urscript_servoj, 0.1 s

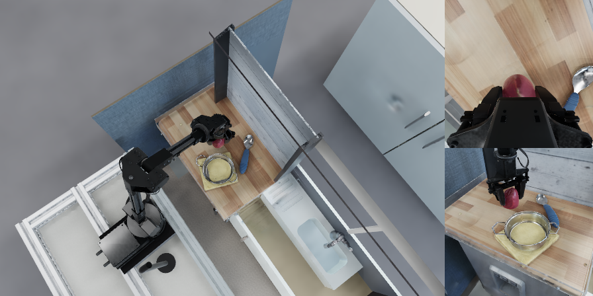R joints 8 15 17 10 58 -51, 317 54 61, -2 0 -100, 82 -57 -2, 39. Camera 125 -196 1110, 17 21 -96, 77 -64 0
servoj([0.1447, 0.2673, 0.3000, 0.1705, 1.0039, -0.8857])
rq_move(60)

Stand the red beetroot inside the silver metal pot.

servoj([0.0989, 0.1774, 0.3474, 0.1690, 1.0521, -0.9376])
rq_move(255)
